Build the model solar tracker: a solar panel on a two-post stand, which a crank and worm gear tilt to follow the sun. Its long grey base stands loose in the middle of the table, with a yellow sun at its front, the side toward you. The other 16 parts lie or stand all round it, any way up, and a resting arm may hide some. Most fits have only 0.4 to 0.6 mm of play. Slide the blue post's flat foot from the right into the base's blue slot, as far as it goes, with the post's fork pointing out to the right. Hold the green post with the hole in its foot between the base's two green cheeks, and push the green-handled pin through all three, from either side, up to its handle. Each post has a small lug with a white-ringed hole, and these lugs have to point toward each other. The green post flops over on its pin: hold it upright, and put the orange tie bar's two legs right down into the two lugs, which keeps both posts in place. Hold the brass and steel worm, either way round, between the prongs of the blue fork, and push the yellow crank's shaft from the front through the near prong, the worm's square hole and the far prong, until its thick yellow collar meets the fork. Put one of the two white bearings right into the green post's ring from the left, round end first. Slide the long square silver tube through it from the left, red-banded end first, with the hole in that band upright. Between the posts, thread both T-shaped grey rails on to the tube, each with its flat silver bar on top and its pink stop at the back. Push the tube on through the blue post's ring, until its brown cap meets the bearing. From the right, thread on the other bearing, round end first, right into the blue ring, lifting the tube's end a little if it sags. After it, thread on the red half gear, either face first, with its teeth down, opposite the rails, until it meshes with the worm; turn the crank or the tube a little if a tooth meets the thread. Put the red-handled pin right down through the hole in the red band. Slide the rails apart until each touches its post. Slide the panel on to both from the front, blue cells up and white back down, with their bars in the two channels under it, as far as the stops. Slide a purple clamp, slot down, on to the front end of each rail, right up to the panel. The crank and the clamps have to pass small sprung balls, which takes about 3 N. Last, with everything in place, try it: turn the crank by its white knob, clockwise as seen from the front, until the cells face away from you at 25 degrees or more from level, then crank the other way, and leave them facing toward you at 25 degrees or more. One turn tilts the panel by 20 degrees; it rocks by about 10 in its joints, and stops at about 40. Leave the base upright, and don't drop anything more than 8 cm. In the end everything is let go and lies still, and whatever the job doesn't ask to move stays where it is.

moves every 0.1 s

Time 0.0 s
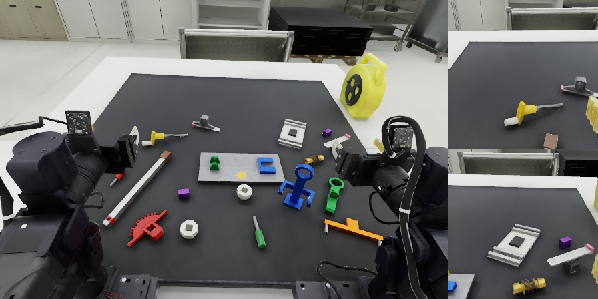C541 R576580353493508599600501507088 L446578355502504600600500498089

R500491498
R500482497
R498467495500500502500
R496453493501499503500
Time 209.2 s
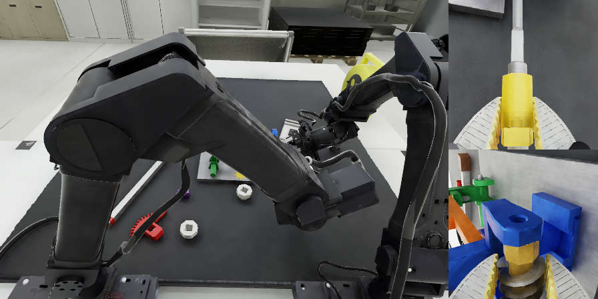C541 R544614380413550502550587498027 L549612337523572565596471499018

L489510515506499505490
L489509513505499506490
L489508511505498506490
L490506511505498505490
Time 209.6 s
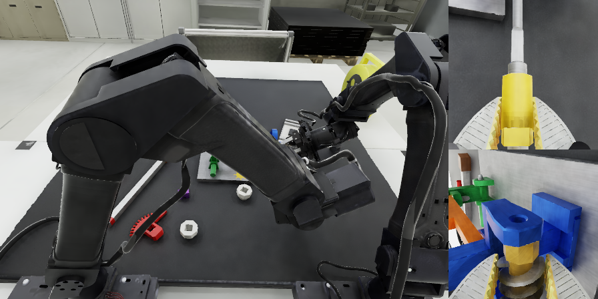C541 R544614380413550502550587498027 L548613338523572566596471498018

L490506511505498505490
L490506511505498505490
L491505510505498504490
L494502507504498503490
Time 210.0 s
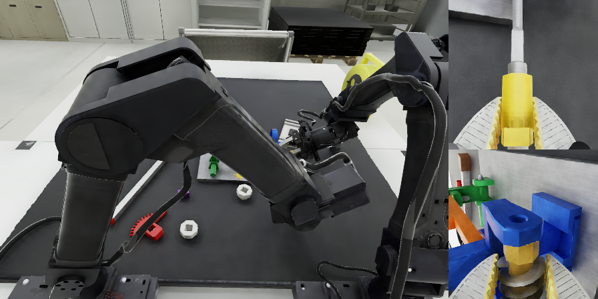C541 R544614380413550502550587498027 L546615340520571568597474498018

L497499504503499502490
L499498502
hold
hold
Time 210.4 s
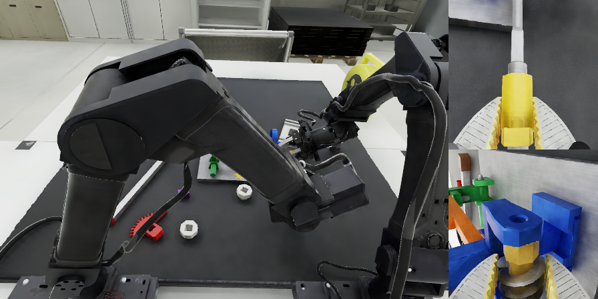C541 R544614380413550502550587498027 L546615341519569569597476498018

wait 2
R500500500 L501500501
R501499501 L501500503499501499490
L501500504
L501500504
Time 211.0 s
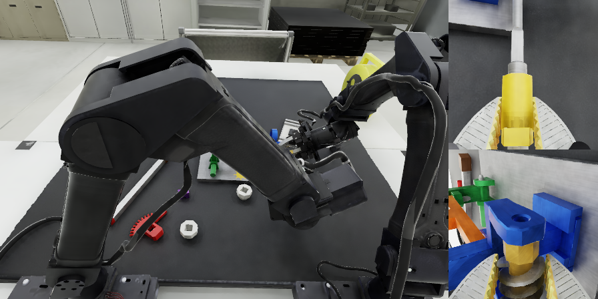C541 R544614380413550502550587497027 L546615342518569570597476498018

L502501503
L502501502
L503501502
L503502502
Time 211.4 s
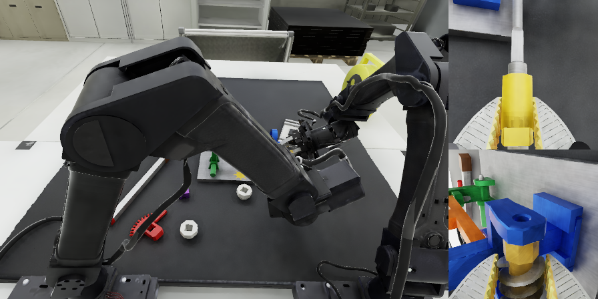C541 R544614380413550502550587497027 L545615344518569570597476498018

L503502501
L503502499
L503502498
L503502498
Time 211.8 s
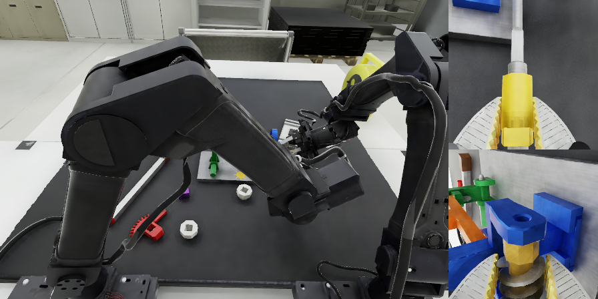C541 R544614380413550502550587497027 L545614344518569570597476498018

L503502498
L502502498
L501502499
hold
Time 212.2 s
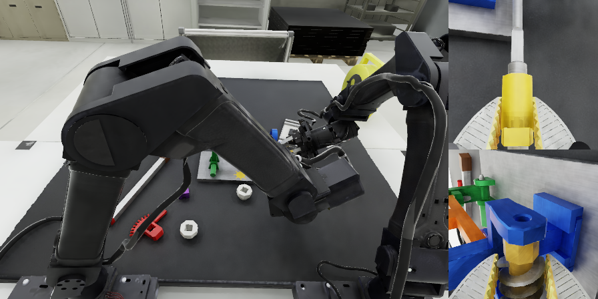C541 R544614380413550502550587498027 L546615344520570569597475498018

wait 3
L500501502
L500502505501500500490
L500501505
L499502507
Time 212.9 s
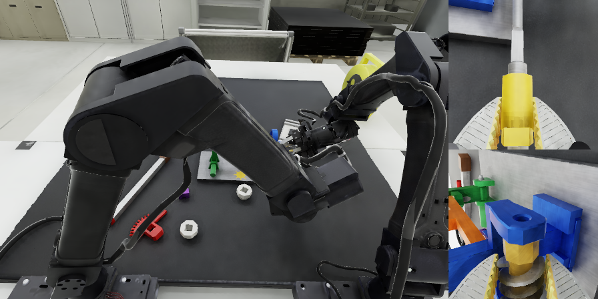C541 R544614380414550502550586498027 L547615345521569569596474497018

L498502509
L498501509
L499501512
L499501515
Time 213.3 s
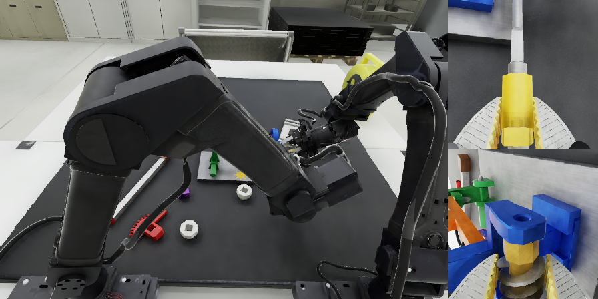C541 R545614380414551502551586498027 L547615345521569569597475497018

L500500500500500500490
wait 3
L500499500
L500499499499499500490
hold
L500499498499498500490
L500499500
L501498502
L501498504
L501498505
L501498505
L501498506
L501498506
L501498506
L501498506
L501498506
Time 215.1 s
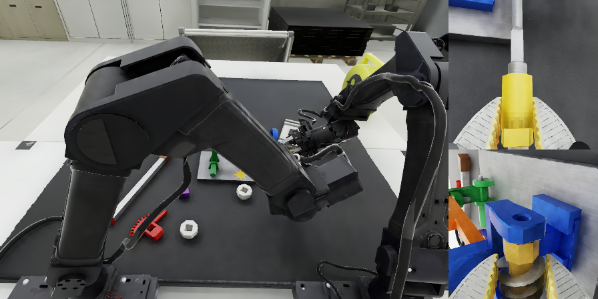C541 R545614380414551502551586498027 L546615345520570569597475497018

L501499506
L501500504
L502500498
L502501496
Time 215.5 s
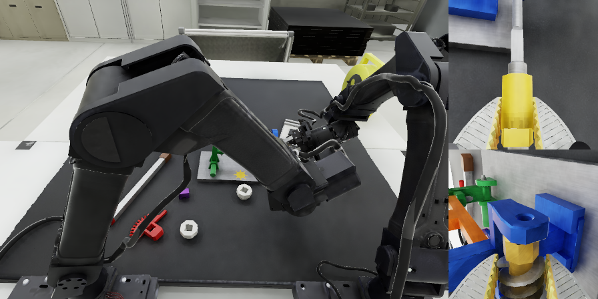C541 R544614380413550502550587498027 L546615347519570569597475499018

L502501496
R501502500 L502501496
L502500496
L501500497
L501500498
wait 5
L501500502
L501500505
R501501500 L500500507
L501500508
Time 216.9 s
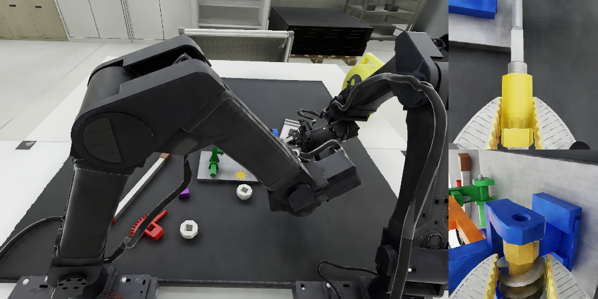C541 R544614380414550502550586498027 L546615347519570569597475499018

L501499511
L501499512
L500499513
L500500513
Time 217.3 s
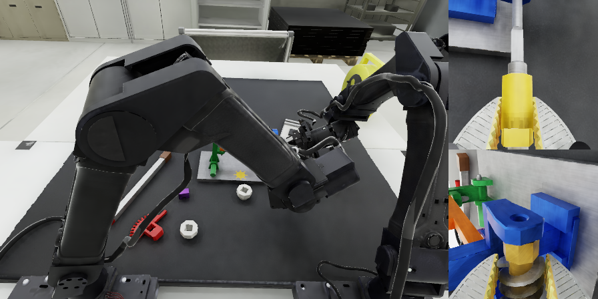C541 R545614380414551502551586498027 L547615349519570568597475499018

L500500513
L501500513
L501500514
L500500513502500501490
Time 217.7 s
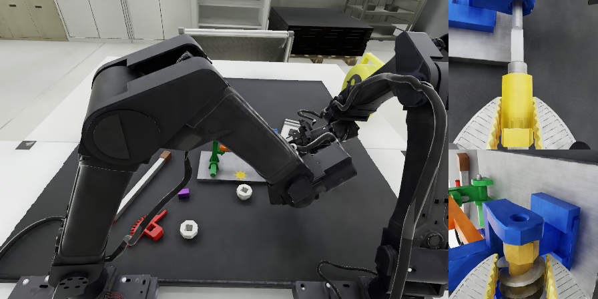C541 R545614380414551502551586498027 L547615352519570569597475499018

L500500513
L501500513
L501500513
L500500513
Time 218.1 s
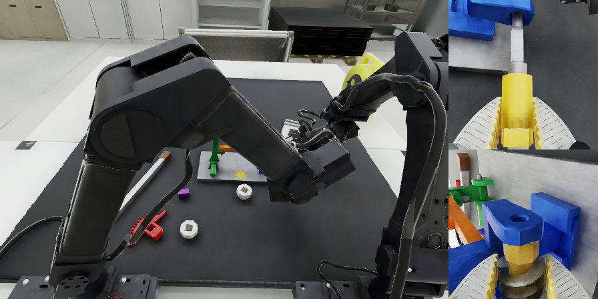C541 R545614380414550502550586498027 L547615354518570569597475500018

L500500513
L500500512
L500500509
L500500507
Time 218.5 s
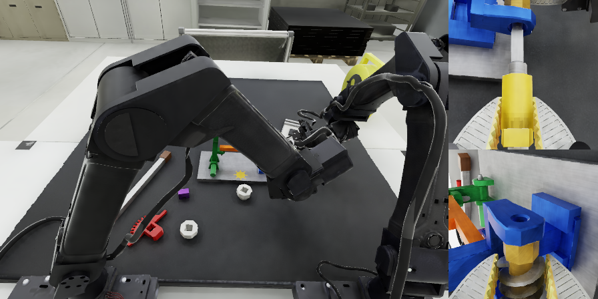C541 R544614380414550502550586498027 L547615356518570569597475500018

L500500506
L500500506
L500500506
L500500505
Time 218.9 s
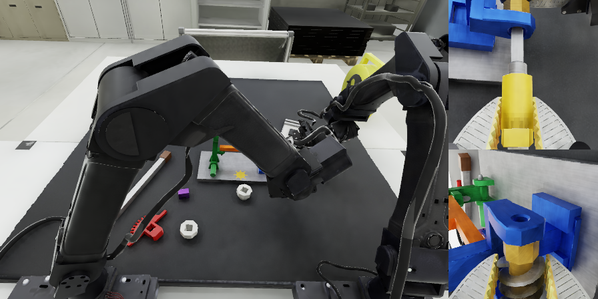C541 R544614380413550502550587498027 L547615357518569570597475499018

L500500503
L500500503
L500500502
hold
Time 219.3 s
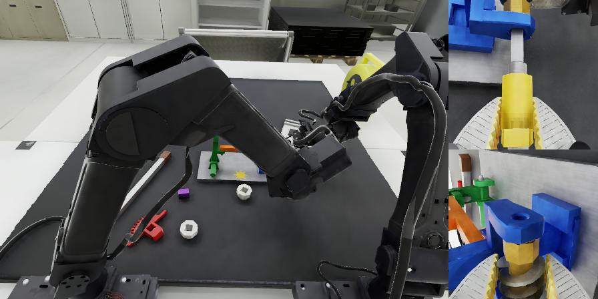C541 R545614380413550502550587498027 L547615357518569570597476499018

hold
R500501500500500500514 L501500500
R501501500500500500508 L502500496
R500501500500500500506 L502501495
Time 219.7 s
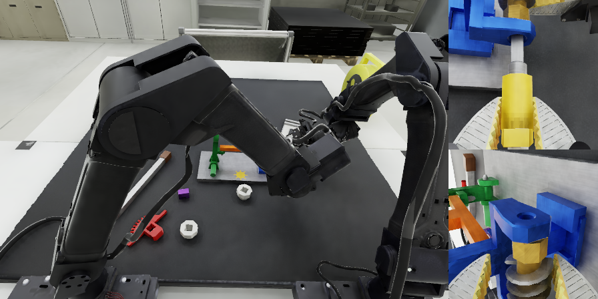C541 R544613380413548502548588497036 L547615358519569570597475499018

R501503501 L502500495500499501490
R501503501 L502500498
R502503501 L501500501
R502503501 L501500501
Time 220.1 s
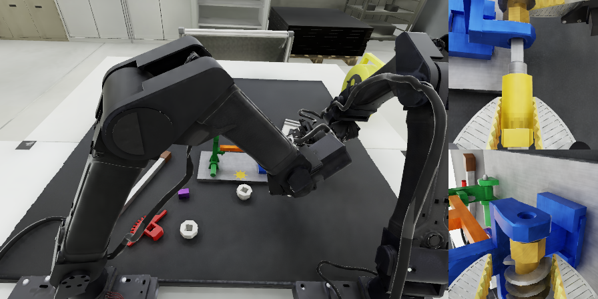C541 R544613380413548502548588497035 L547615359517569570597476499018

R501503500 L501500503
R501503500 L501500504
R501502500 L501500503
R501502500 L501500504
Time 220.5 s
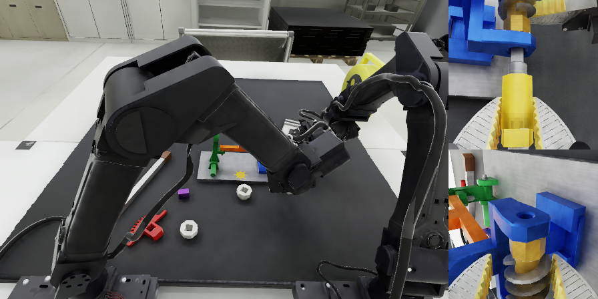C541 R544613380413549502549587497035 L547615360517569570597476500018

R501502500 L501500505
R501502500 L501500504
L501501505
L501501508
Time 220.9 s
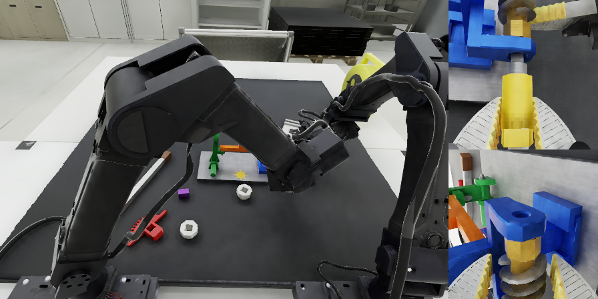C541 R545614380413549502549587497035 L547615362517569570597476500018

L501501507
L500501505
L501500507
L500500507
L501500506
L500501506
L500500506
L500501506
L500501506
L500501506
L500501506
L500500505
L499499504
L499499504
L498499505
L498499507
L499499508
L498499508
L499499508
L498499508
L498499507
L498499507
L498499507
L498499507
L498499507
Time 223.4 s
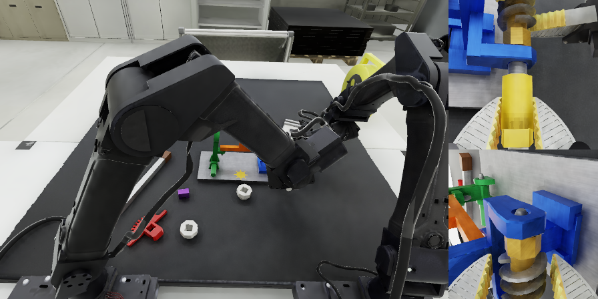C541 R545614380413550502549587497035 L547615363517569570597476500018

R508495500 L500500503500500500517
R516491500 L501500499500500499517
R527486502 L500500499500500500513
R534484504504500499500 L500496497
